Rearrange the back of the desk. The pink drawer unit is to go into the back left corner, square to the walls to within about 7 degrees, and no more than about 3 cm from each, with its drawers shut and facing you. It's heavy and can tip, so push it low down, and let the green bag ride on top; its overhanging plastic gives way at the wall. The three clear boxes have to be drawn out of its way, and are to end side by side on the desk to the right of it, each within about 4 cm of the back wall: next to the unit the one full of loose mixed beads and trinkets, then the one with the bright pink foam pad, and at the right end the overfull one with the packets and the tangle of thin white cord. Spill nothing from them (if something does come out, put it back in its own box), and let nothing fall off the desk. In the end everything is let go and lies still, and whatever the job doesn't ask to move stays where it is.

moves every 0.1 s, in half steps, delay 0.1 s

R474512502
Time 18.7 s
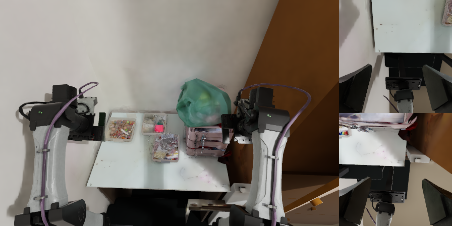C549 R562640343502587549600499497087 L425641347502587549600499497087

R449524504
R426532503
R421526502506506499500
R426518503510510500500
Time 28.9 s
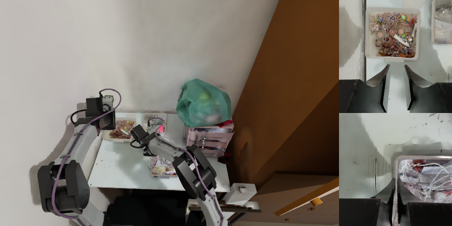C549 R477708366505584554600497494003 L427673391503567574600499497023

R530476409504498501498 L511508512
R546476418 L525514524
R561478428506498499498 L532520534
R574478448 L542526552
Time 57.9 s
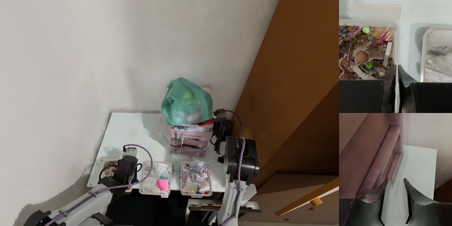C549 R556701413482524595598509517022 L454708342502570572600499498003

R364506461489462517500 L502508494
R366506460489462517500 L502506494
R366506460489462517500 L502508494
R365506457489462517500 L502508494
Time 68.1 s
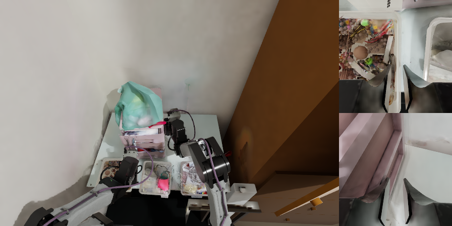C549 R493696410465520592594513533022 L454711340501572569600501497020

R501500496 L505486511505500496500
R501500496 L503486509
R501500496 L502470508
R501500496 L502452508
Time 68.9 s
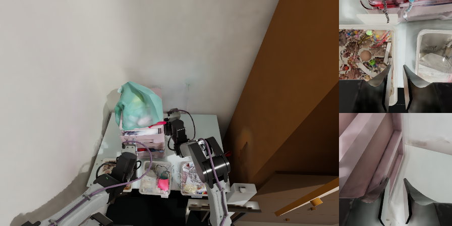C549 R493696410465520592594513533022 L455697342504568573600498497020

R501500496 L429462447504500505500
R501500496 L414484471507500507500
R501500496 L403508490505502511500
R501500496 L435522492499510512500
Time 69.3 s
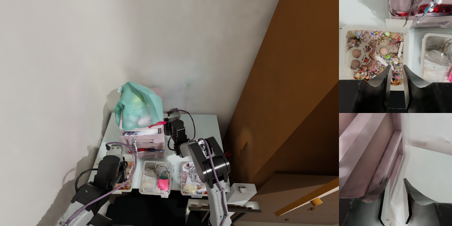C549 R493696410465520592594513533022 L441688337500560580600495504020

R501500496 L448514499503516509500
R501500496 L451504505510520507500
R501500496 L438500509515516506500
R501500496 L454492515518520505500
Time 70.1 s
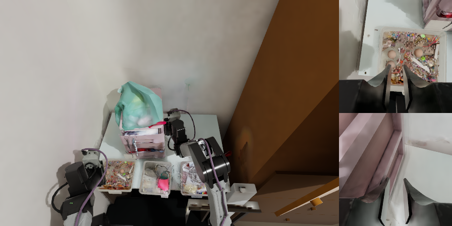C549 R493696410465520592594513533022 L422689336498554584600498503020

R501500496 L485492519514516505500
R501500496 L488492518511514505500
R501500496 L486492517513512506500
R501500496 L486494517511512505500
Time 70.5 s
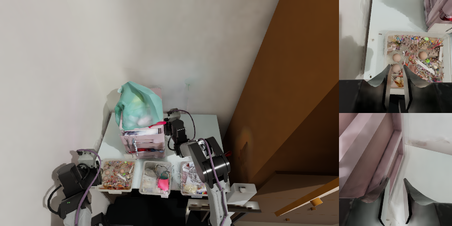C549 R493696410465520592594513533022 L420688337501551586600497500020

R501500496 L483494515511510505500
R501500496 L487496513509510504500
R501500496 L492496512508508506500
R501500496 L498496511507508504500
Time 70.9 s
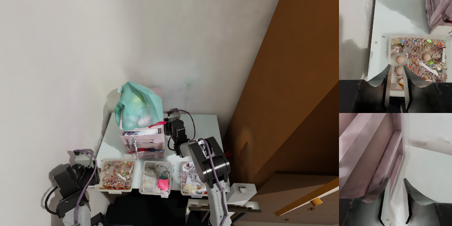C549 R493696410465520592594513533022 L417688338502549587600497500020

R501500496 L500498510506508506500
R501500496 L499498509504506505500
R501500496 L499500509504506505500
R501500496 L499500509505504503500
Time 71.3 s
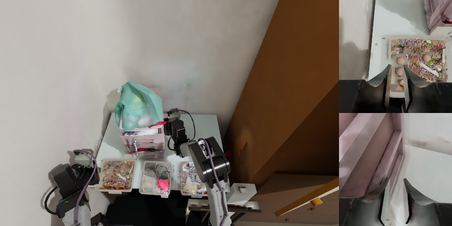C549 R493696410465520592594513533022 L417687338503548588600498498020

R501500496 L499500504
R501500496
R501500496
R501500496
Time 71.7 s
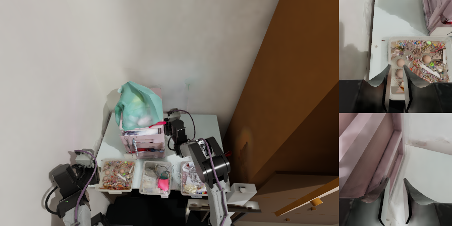C549 R493696410465520592594513533022 L417687339504546589600499496020

R501500496
R501500496
R481516489494510498500
R462530484488524497500
R439528483488518499500
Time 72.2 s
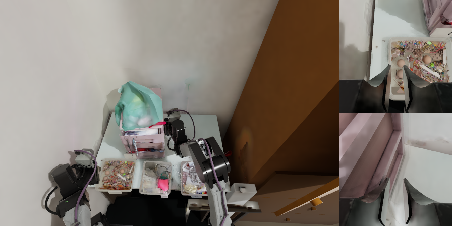C549 R494696410470520593595511528022 L417687339503546589600500496020

R411522478489502505500
R404522478491492506500
R406520478492488509500
R415518479492488509500
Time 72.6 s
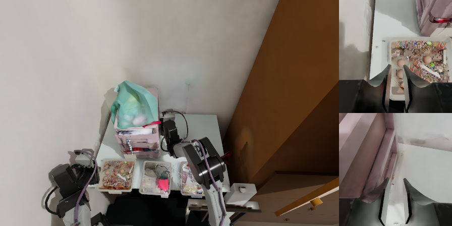C549 R488697410476522595597509522022 L417687339503546589600500496020

R420518482492490509500
R419518488493490510500
R414516488493488510500
R414514485493488510500
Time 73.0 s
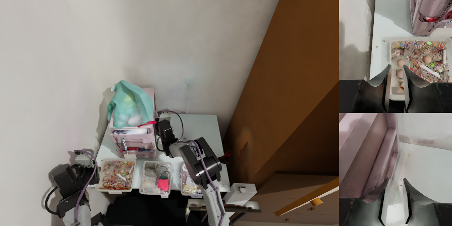C549 R482697411477523595597509522022 L417687339503546589600500496020

R413514482493488510500
R414514485496488509500
R412512487496488509500
R412512487495488511500
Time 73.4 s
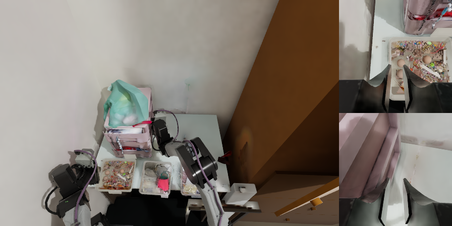C549 R476698412476523594597509522022 L417687339503546589600500496020

R416512482495490511500
R416510482496490509500
R416510482496490509500
R415510483496490509500
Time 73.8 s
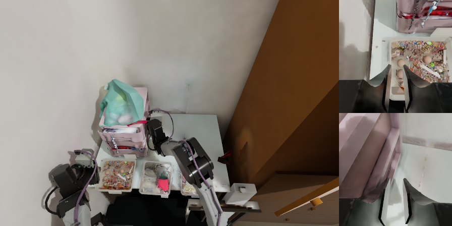C549 R472698412477524594597509522022 L417687339503546589600500496020

R415510483495488511500
R416510482495488511500
R415510479495488511500
R417510480498490511500
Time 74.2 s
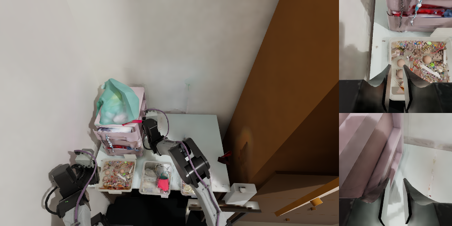C549 R466698413477524594597509522022 L417687339503546589600500496020

R414510480498488511500
R413508479498488511500
R415510479498488511500
R417510480497488512500
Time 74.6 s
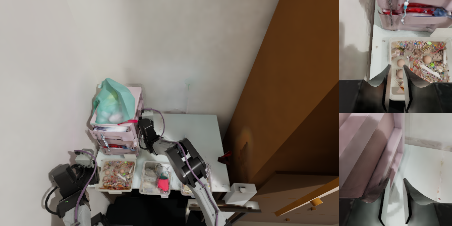C549 R461698413477524594597509521022 L417687339503546589600500496020

R420510479496488509500
R422510479496488509500
R424510477497486512500
R425510478497486512500
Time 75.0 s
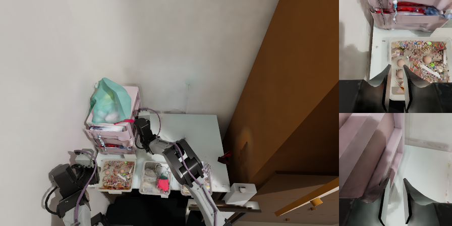C549 R457697414478524595597509521022 L417687339503546589600500496020

R425512478497486512500
R424512477497486512500
R425512476498486511500
R425512476498486511500
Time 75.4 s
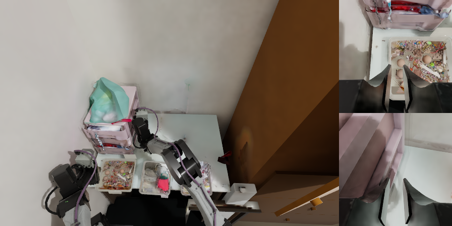C549 R455697414478524595597509521022 L417687339504546589600499496020

R423512474498486511500
R430512472498486511500
R431512470496486509500
R431514470496486509500
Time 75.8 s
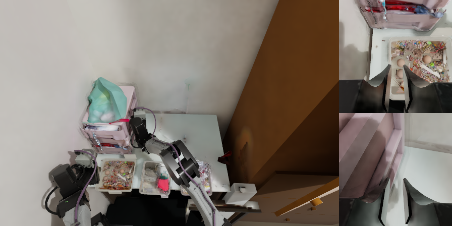C549 R453697415478524595597509521022 L417687339504546589600499496020

R431514470496486509500
R428512471498486511500
R426512469498486511500
R425512468498484511500
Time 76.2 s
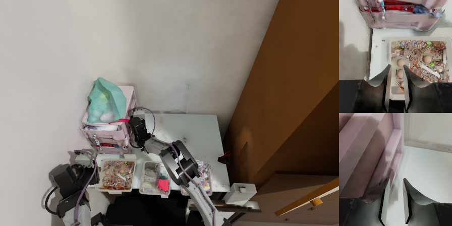C549 R452697415479525595598509519022 L417687339504546589600499496020

R426510467499484512500
R427510462499482512500
R428510461499482512500
R500500500500500500500
hold
R496500495
R496500495
R499500494
R500500493
R503500492
R504500491
R506500492
R508498491
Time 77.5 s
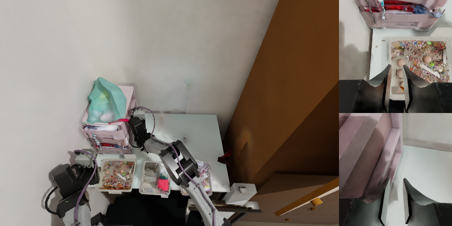C549 R452697415480525595598509519022 L417687339504546589600499496020

R510498490
R510498490
R508498491
R510496492
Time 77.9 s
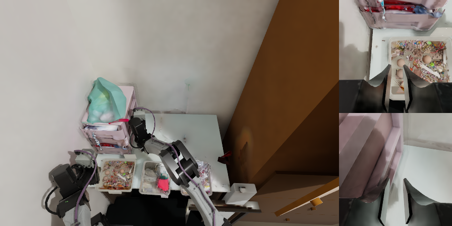C549 R452698414479525595598510519023 L417687339504546589600499496020

R510494492
R511492495
R511482502
R510480507
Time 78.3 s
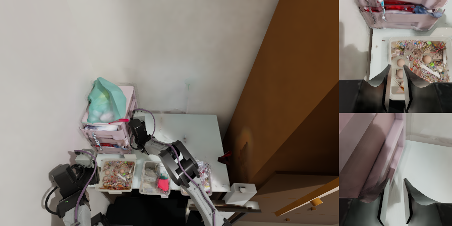C549 R452700412477527594597509521024 L417687339504546589600499496020

R512480508
R512480508
R510482507
R510490507
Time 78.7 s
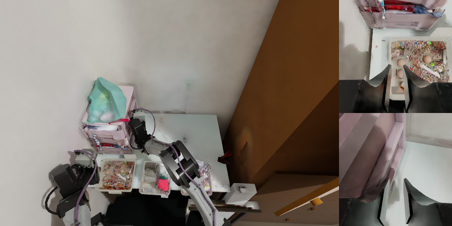C549 R452697412477526594597510521024 L417687339504546589600499496020

R510500507
R508506506
R508506506
R507506504
R506506506
R504506505
R502506504
R502506504
R503506502
R502506501
R500506500
R500504500
R501504503
R502504501
R500504500
R527500496497502498500
R554498491492504497500
R575492471488506497500
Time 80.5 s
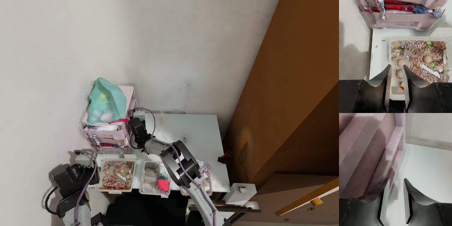C549 R454699411478527594598509520024 L417687339504546589600499496020

R581470458488506497500
R572450450488506499500
R558452436488504499500 L506506516504502501500
R553470425483504496500 L514510533507502500500
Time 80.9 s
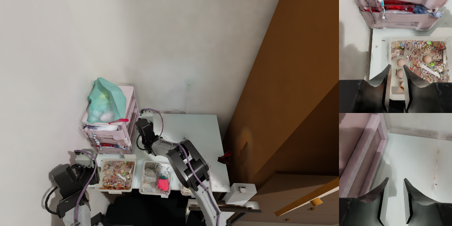C549 R465693405482531593598510516024 L417688339504546588600499496020

R554490416480506491500 L516510547514500500500
R541502436482504490500 L508496542513498502500
R543502433482506490500 L504488558524494504500
R544502424481508489500 L509486576531494504500
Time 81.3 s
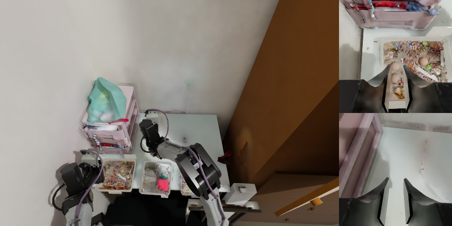C549 R472690397484536592599510513024 L421692343506545589600498494020

R553500408476508489500 L522496592534496504500
R538496429482506490500 L508484573529494503500
R539498428482508490500 L501462578538492504500
R545510419481508489500 L500452585544492506500
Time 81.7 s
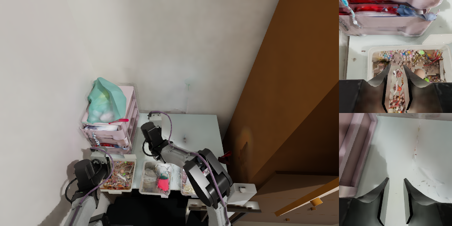C549 R477686388487542590599510510024 L425698352508542591600496492020

R556520400476508486500 L513466591544494503500
R544514424480506487500 L509468569535494502500
R545510427482508488500 L500452558534492504500
R548516419482508488500 L495438554535492505500
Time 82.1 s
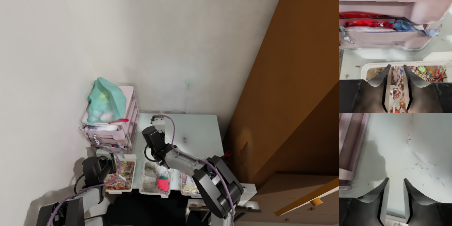C549 R482686378489548587599509507024 L428701360508534594600497493020

R557524398478508485500 L500458550528496502500
R545520419483508486500 L499468540521496502500
R546520422483508486500 L499464540521498502500
R549528417481510485500 L500460543521498502500
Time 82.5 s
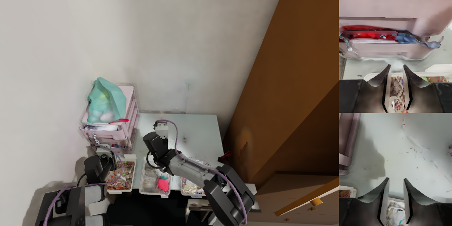C549 R486686368492552585600508505024 L428701363507531595600498494020

R558534399478510483500 L500466546519498501500
R551526421481508485500 L500464543518498502500
R551526421483508486500 L500462546518498502500
R555532419481508485500 L500464546518498502500
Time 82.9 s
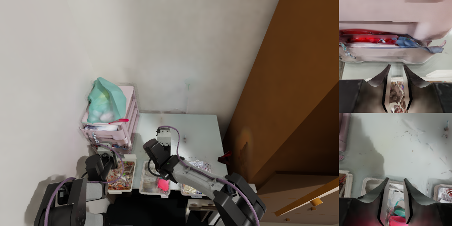C549 R490687357495557582600507502024 L428702365506530595600498494020

R556538407481508482500 L500468546516498501500
R551532421482508483500 L501470542516498501500
R549528432485508483500 L499468540516498501500
R550528440487508484500 L500466539516498501500
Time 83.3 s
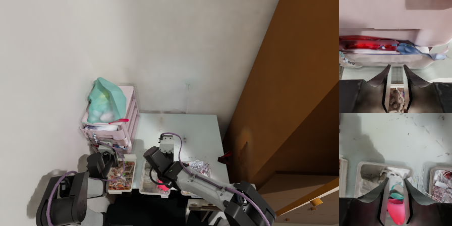C549 R493689348497562578600506500024 L428704368506530595600498494020

R549528442487508484500 L500466539516498501500
R546524449487506484500 L501468537516498501500
R542522456490506483500 L501468534516500501500
R542522459490504483500 L501466534516500501500
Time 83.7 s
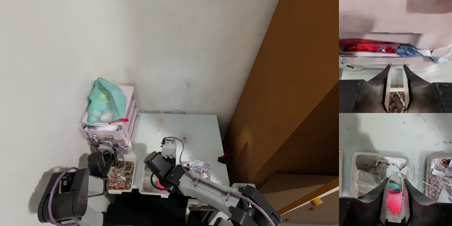C549 R495690342498565576600505498024 L428705369506530595600498494020

R542522459490504483500 L501462534516500501500
R541520460490504483500 L501462537516500501500
R540520462492504483500 L501464537516500501500
R538520465492504483500 L503464536516500501500
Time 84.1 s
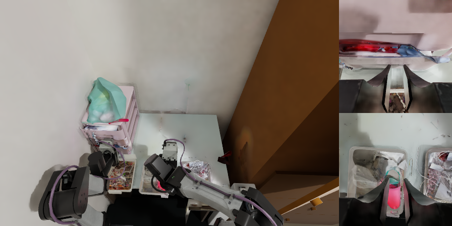C549 R496691340499566575600505497024 L428705370506530595600498494020

R539520471492504483500 L502462533516500501500
R537516477494502484500 L503462531519500501500
R535514478494502484500 L503462531519500501500
R533514479494502484500 L503460531519500501500
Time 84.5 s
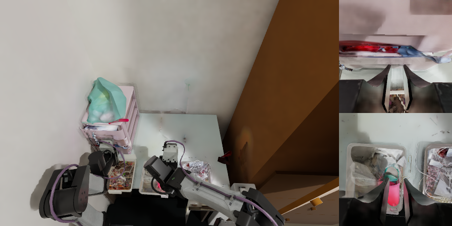C549 R497691338500566575600504496024 L428705371506530595600498494020

R532516481494502484500 L501460527516498501500
R528514483496502485500 L500462524516498501500
R523510487496500488500 L499468519513498502500
R513506492497500493500 L499468519513498502500
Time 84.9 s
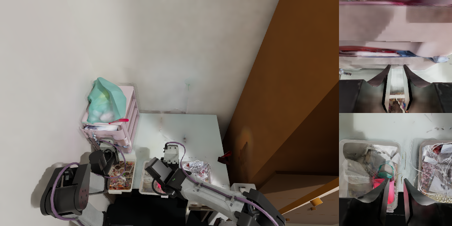C549 R500693336504568574600499496024 L428704372506529596600499494020

R507502497 L498468518513500502500
L498468518513500502500
L499468519513500502500
L499468519513500502500
